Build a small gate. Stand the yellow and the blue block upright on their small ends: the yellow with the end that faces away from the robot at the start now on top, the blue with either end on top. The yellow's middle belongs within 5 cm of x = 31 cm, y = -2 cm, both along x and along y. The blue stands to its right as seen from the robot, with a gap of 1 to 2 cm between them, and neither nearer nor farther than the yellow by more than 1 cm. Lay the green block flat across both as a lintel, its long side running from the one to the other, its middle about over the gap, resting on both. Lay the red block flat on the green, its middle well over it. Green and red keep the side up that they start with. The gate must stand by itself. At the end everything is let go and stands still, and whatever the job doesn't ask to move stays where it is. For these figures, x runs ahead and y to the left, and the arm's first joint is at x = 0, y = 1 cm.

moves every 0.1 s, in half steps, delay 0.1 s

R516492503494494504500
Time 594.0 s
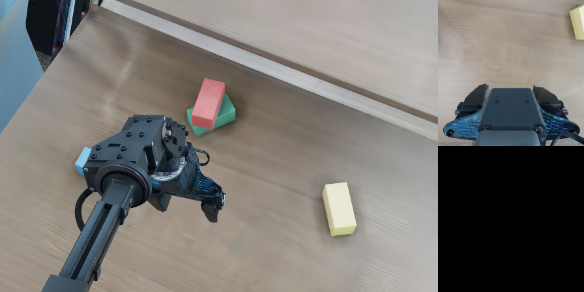C563 R490685325519598498407519530053

R532486504488490507500
R556492510483490509500
R569508510481492511500
R556514508485496509500
R556518506487496509500
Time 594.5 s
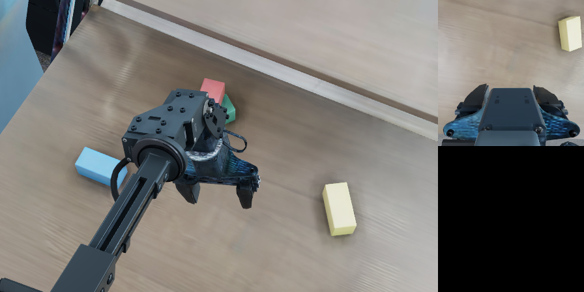C563 R501683328516598488403518519053

R561520510485492511500
R565522510485494511500
R568528508485494511500
R570530508483492511500
R566530508483492509500
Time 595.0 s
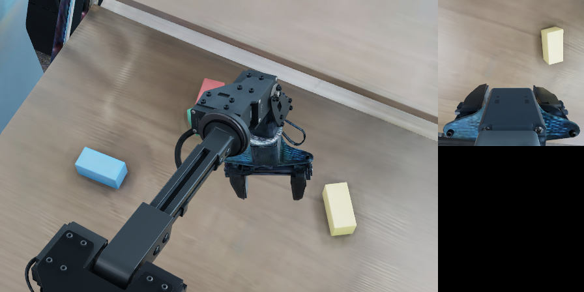C563 R516687331511597479401513508053

R564534508485492509500
R562534506485492509500
R558532506485494509500
R536524500490496507500
R526524502492496507500
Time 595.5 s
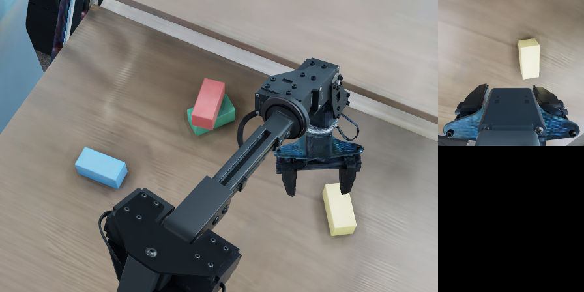C563 R529692334507595470400508501053

R526522502490494507500
R526522502490492507500
R522522497490494507500
R518516497492496505500
R512516499494496506500
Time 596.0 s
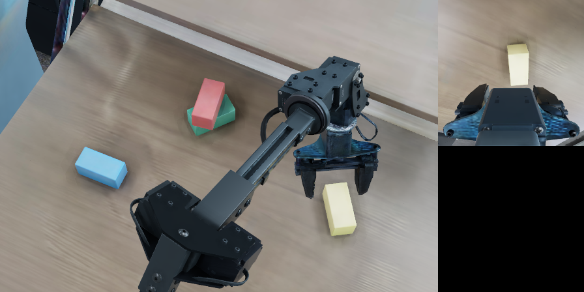C563 R534696335506593464400504495053

R510518497494496506500
R508518499492494505500
R508518499492494507500
R508518497494496506500
R504512496496498504500
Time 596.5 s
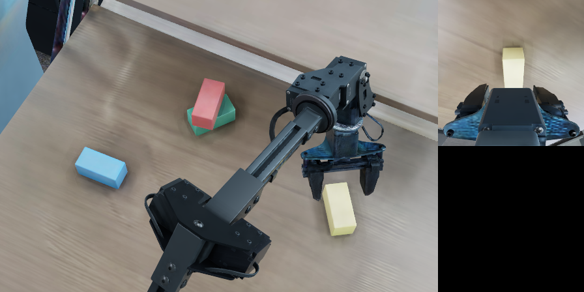C563 R536699336505591459400502491053

R502506496
R502504496
R502504496
R502504496
R502504494
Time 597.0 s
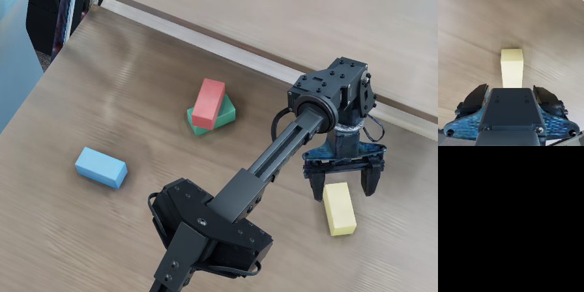C563 R536699336505591459400501490053

R500504496
hold
hold
hold
R498514502
R496526504500500504500
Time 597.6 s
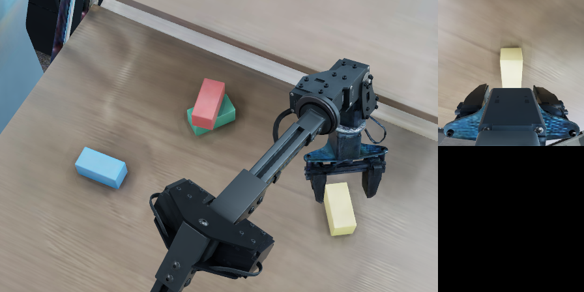C563 R537699335505591458400501490053

R496538504
R496544504
R498540504
R496536502502502500500
R498528502
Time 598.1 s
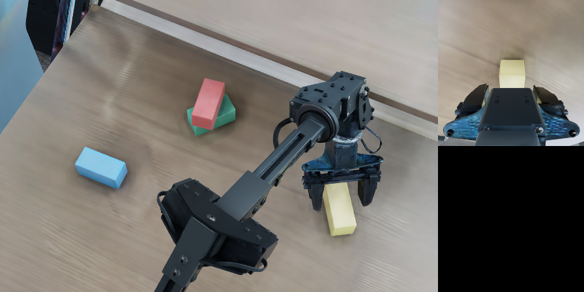C563 R537707335504590457401499489053

R500522502
R498514502502502498460
R498508502502502498460
R500504504502502498460
R500502504502502498472
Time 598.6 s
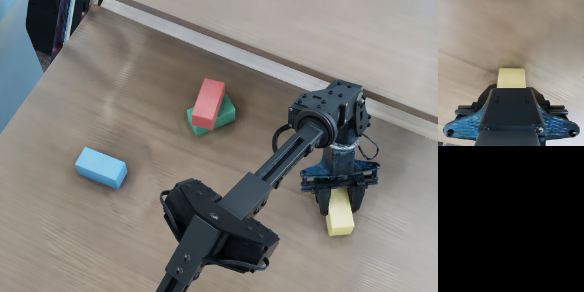C563 R537710335504590457401499489029

R500502502502502498472
R500502504502500498472
R499484508
R497466510504496498490
R497438508
R498422504
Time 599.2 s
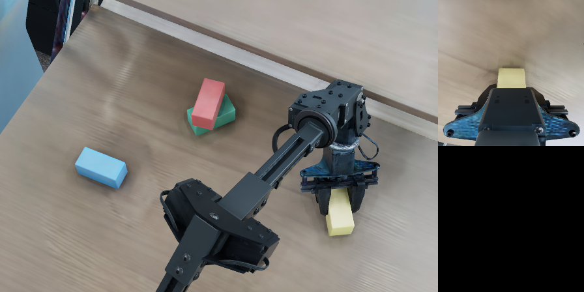C563 R536709335503590456401499490029

R502436504
R502466506
R498486502
R498488502
R498488500
R498490502
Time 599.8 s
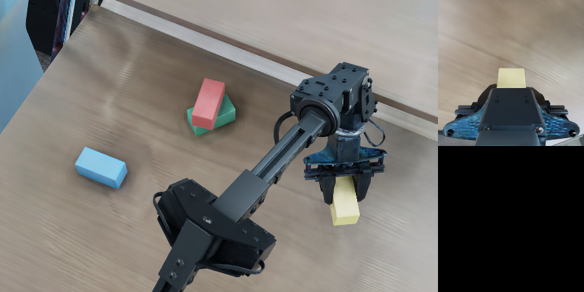C563 R537701335504590457400500490029

R500492502
R500492500
R500494502
hold
hold
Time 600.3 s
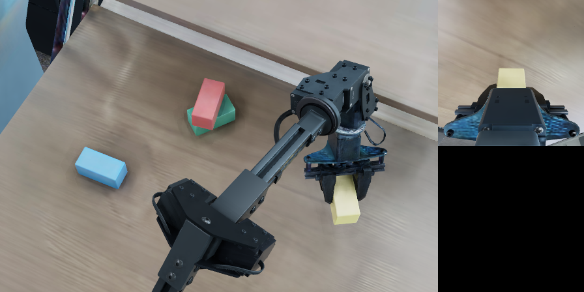C563 R537700335504590458401500490029

hold
hold
R498498500504508492490
R498494500511518483490
R494486500518526475490
R488488499518526475490
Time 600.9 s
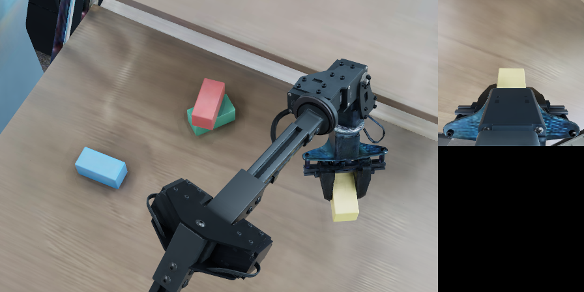C563 R536698336508592463400509500029

R484488497518526475490
R480490499520526475490
R478492499520526475490
R480494497518526473490
R478496497518526473490
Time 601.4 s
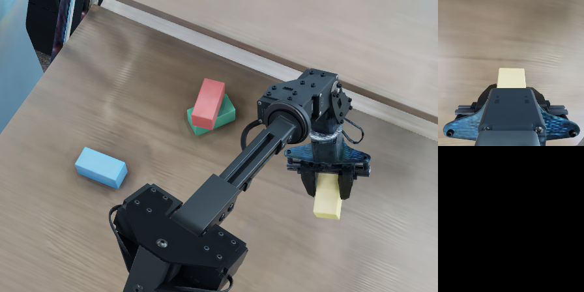C563 R531697335521594474408528527029

R476498498518526475490
R478498497518526475490
R478500497518526473490
R476502498520524473490
R476502498520524475490
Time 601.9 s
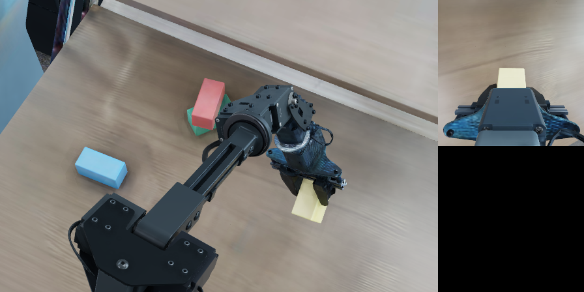C563 R526696334537591480427541554029

R476502498518524475490
R476502498518524475490
R474504498518524475490
R474506498520524475490
R474506498520522475490
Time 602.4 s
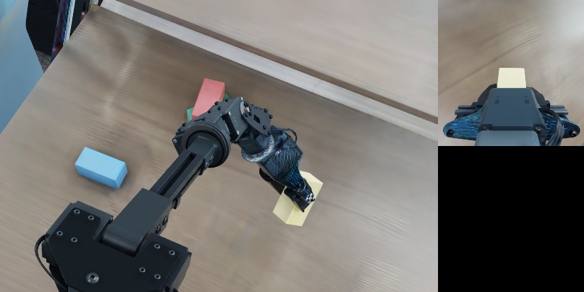C563 R521697333553583482454546576029

R474506498517522477490
R476506498517524477490
R474508498518524475490
R474510494516524475490
R474512494513524477490
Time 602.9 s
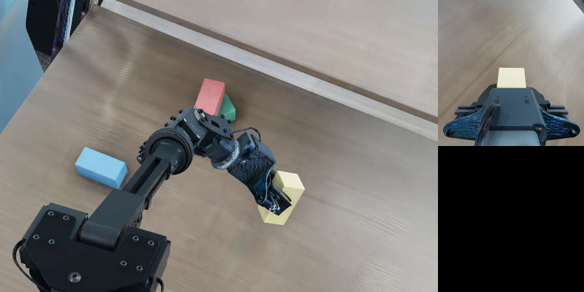C563 R517697334565574483480539590029

R474514492513524477490
R476514492513524477490
R476518492512524477490
R476520492512526477490
R478522493514526475490
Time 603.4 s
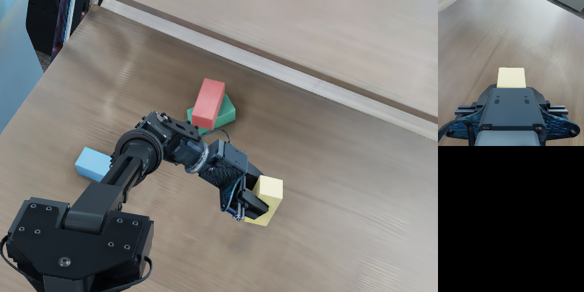C563 R511698332576561475513523596029

R480522495514524475490
R484522495513524477490
R488522495513526477490
R494518500513524477490
R498516500511522479490
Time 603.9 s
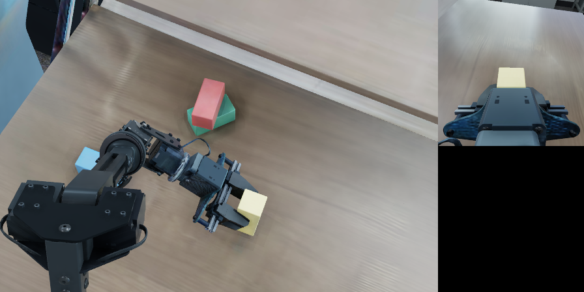C563 R507701330580548464538505592029

R500518498505512488490
R500520498
R500518498
R500516500
R502516500
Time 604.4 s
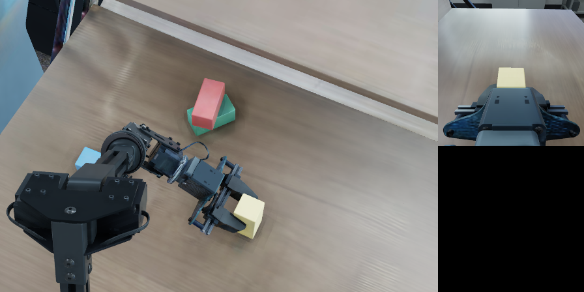C563 R507704330580545460544501590029

R502512500
R500508500
R502508500
R502508500
R502506500
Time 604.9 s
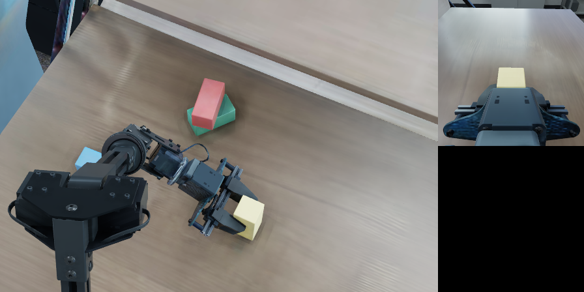C563 R507704330580544460544501590029

R502504500
hold
hold
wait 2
R500502500500500500517
R500502500500500500517
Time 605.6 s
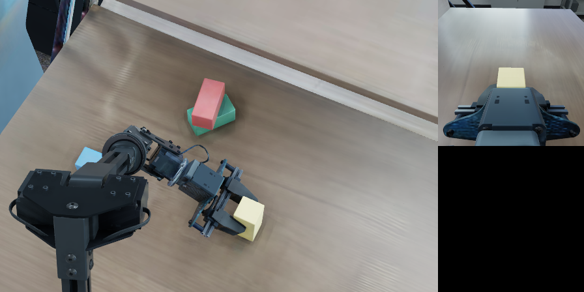C563 R507705330580544460544501590029

R500500500500500500515
hold
hold
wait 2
R481480509500500500509
R461458516500500500509
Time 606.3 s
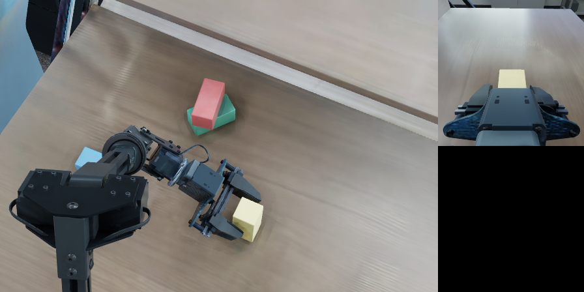C563 R507705331581544461544500590048

R440456524504500506506
R430464526505498514500
R447472521505498512500
R445480521505498512500
R434484522505500514500
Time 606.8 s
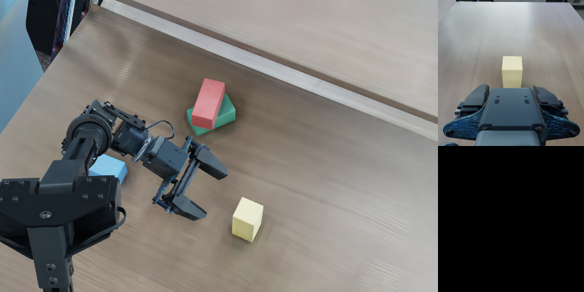C563 R494699336577551462543501590053

R432486524505500514500
R428490525505498516500
R426492523505498516500
R430494522505498514500
R428498523505496516500
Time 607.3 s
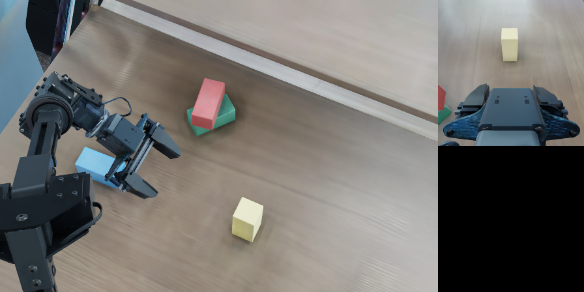C563 R478697343569564468543499590053

R430502522505498516500
R439506518501498514500
R461504510499498508500
R470506506499498508500
R468508506499498510500
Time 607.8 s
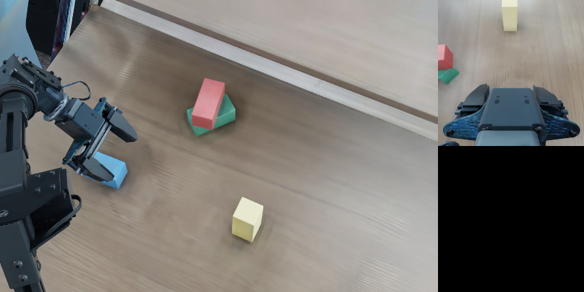C563 R466698348563573472543499590053

R467508508501498510500
R472508506501498510500
R480504503501500508500
R484508503501500508500
R486512503501498508500
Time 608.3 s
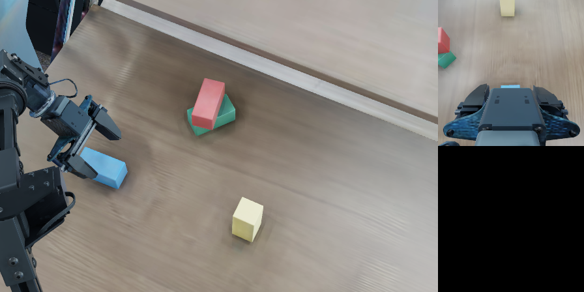C563 R461699350558577473543500590053

R486514503501498508500
R486514501501498510500
R486512501501498508500
R492506499
R494504496
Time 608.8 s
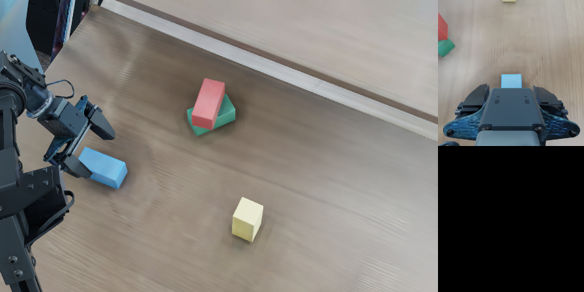C563 R459701351554581476542499591053

R496502496
R496502496
R496502498
R496502498
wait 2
R498514500
R500528502
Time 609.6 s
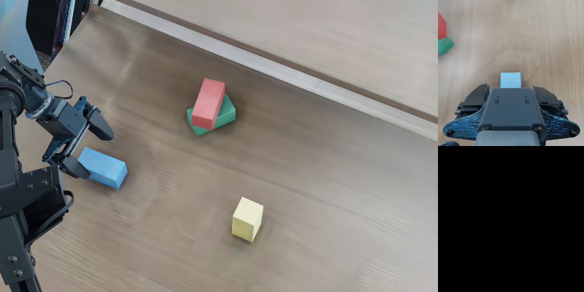C563 R458702351553582477541499591053

R504536500500498498500
R506536498
R506530498
R504526496
R502514498500502498460
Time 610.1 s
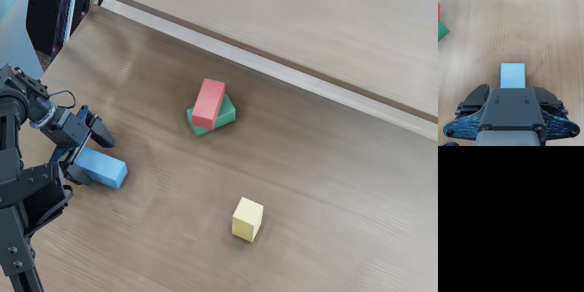C563 R458710352552582478540500592053

R504506498498502498460
R504502498498502498460
R504500498500502498472
R504502496500502498472
R504500498500502498472
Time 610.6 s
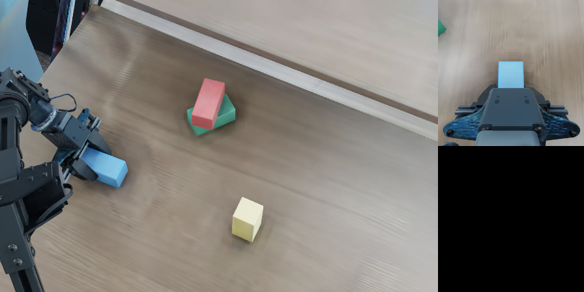C563 R458710351552582477540500592029

R500484498500502500490
R494468500
R496442502500502502490
R496422500
R498438506
R498468506506498502490
R498490500
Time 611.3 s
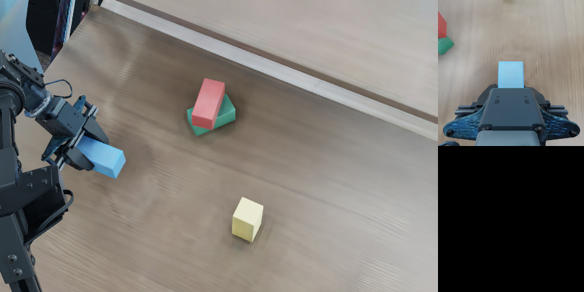C563 R458701351553581475542500591029

R498490500
R498490500
R498490500
R498494500
hold
hold
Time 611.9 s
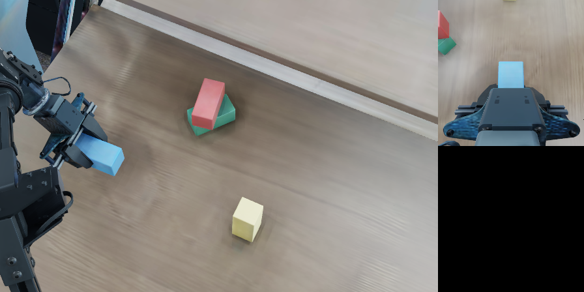C563 R458700351553581476541499591029

hold
R510486497505500512490
R520474493511502523490
R541466487516504531490
R563466480518506533490
R576466475516508531490
R576468475516508529490
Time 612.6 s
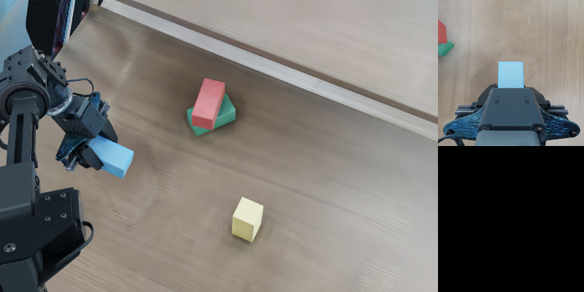C563 R465693347531594486539501592029

R557478482513508521490
R557482480513508521490
R564482476514506527490
R557484480511508521490
R563484480513510519490
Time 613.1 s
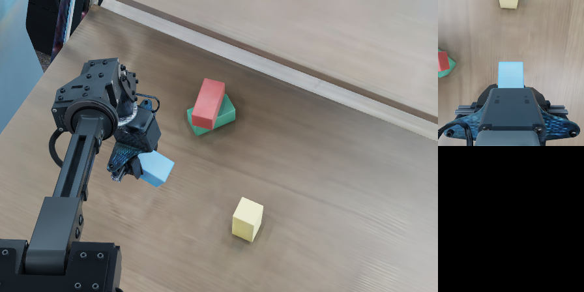C563 R478688342510599494542501591029

R566484476514506525490
R556486477511506521490
R566488476513510519490
R566490474514508525490
R558494478511508521490
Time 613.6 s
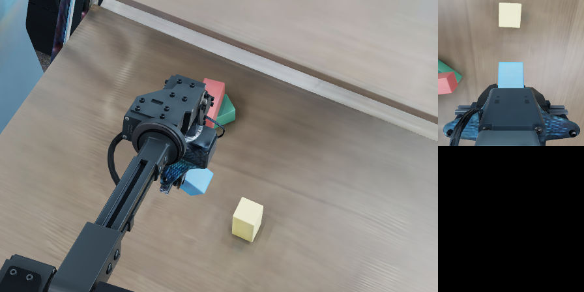C563 R488685338490599503540501592029

R566494474509510521490
R568494470510508527490
R558498474507508522490
R566502474509510521490
R566508472510506527490
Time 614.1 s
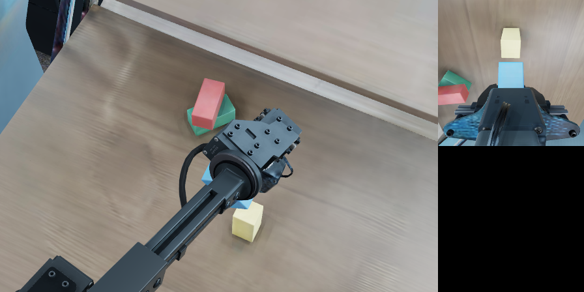C563 R502682332471594515541498591029

R556510475507506522490
R562520472506508524490
R562528472510506531490
R552528477507506522490
R539548478506508524490
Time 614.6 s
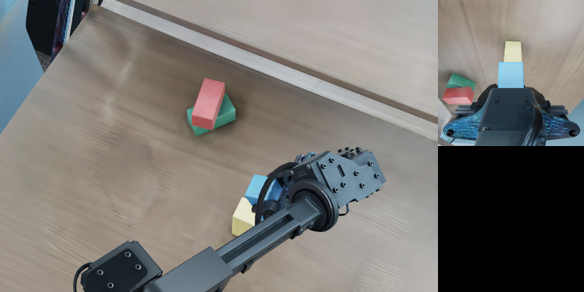C563 R515686326453585524544499590029

R523558487512504529490
R515552489506504524490
R509546491504504526490
R504540496508502527490
R504542496508504525490
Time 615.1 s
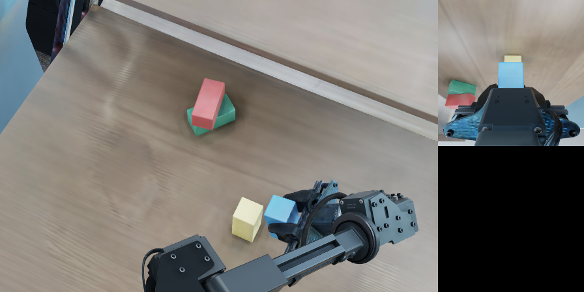C563 R517695326438573530544499590029

R502528494503504516490
R504522494503502516490
R502520496507502518490
R504524496507502518490
R504518494503502514490
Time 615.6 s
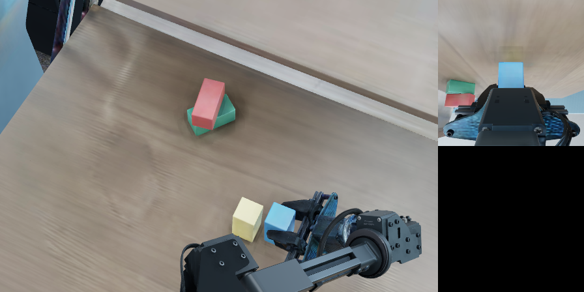C563 R517701326428560535544500590029

R504516496499502508490
R502518496
R502516496
R504516498
R504516498
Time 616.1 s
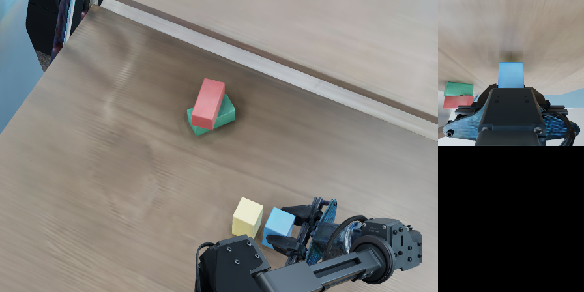C563 R516703325426557535543502590029

R504512498
R504508496
R504506498
R504506498
R504506496
R504506496
R504504498
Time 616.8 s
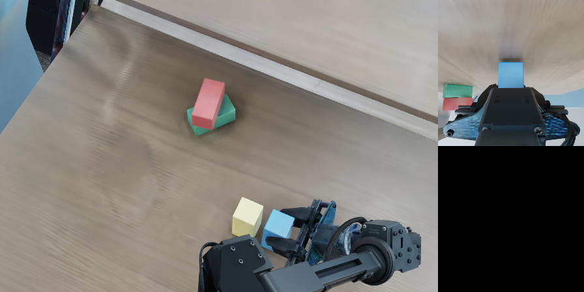C563 R516704325425557535544502590029

hold
hold
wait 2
R500502500500500500517
R500502500500500500517
R500500500500502500515
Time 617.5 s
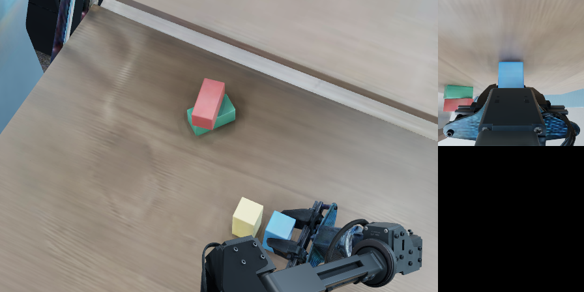C563 R517704325425557535544502590036

hold
hold
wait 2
R498470500500500500509
R500440500500498500509
R489442511490508493506
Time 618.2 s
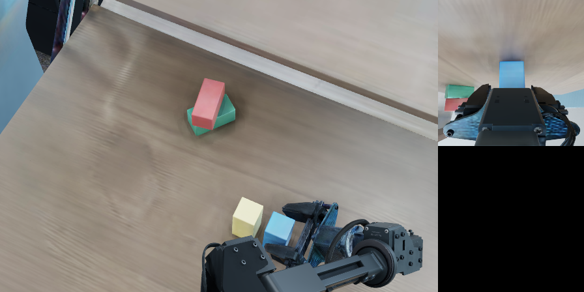C563 R517702325425556535544503590052

R481448523483516489500
R472460538479522483500
R457472549477522483500
R453478553475522482500
R452482555475522484500
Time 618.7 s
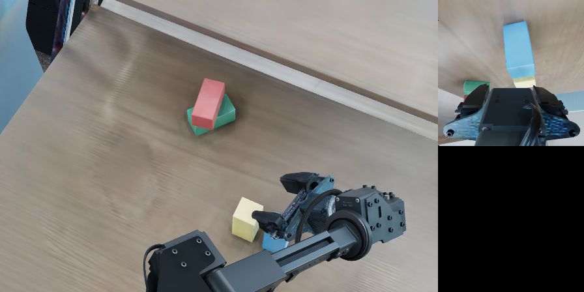C563 R513693334442571539565511575053

R452484555477520485500
R452488555475520482500
R452490555475522482500
R452492557475520482500
R456494557475520482500
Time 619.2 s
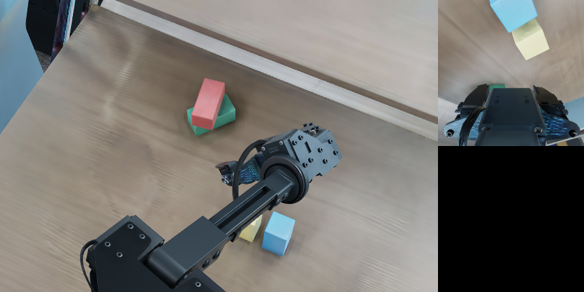C563 R504693346460587531583519553053

R460492562477520481500
R462500562477520481500
R464504564477520483500
R473508540487510491500
R480510533487510491500
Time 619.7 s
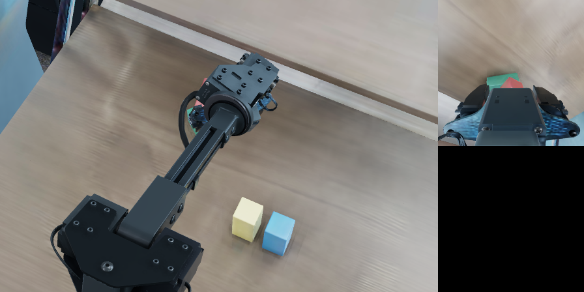C563 R498691360480595522593512533053

R486510533483516489500
R484510535483514489500
R482514529483512491500
R487512521482510493500
R493510516484510493500
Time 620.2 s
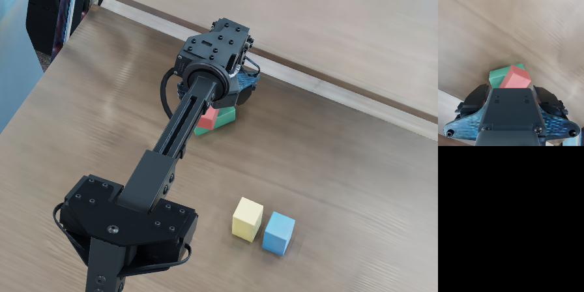C563 R497693367491599512598507517053

R493508514486510493500
R491508509490506495500
R493508510488508493500
R497510508485514491500
R497510512485514491500
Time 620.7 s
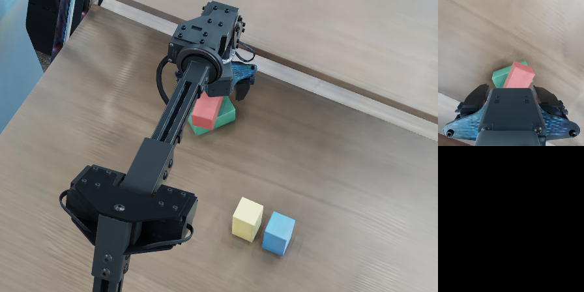C563 R498694370497600504600502507053

R494508506490506495500
R492504501
R494500498
R494500498
R496500498
R496500498
R494500498
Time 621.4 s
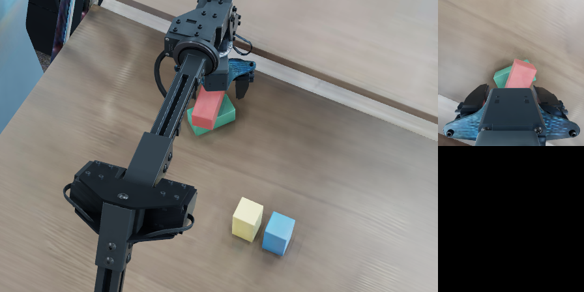C563 R498695371499600500600501504053

hold
hold
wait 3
R504516498500502500500
R508532497500504500500
R510540497
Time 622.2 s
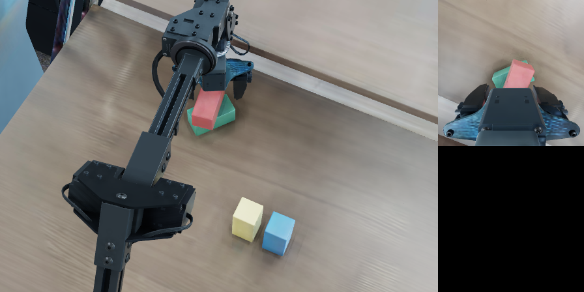C563 R497696371500600500600500503053

R510548497500504500500
R508540499
R504530500
R506518500500502500460
R506508500502502500460
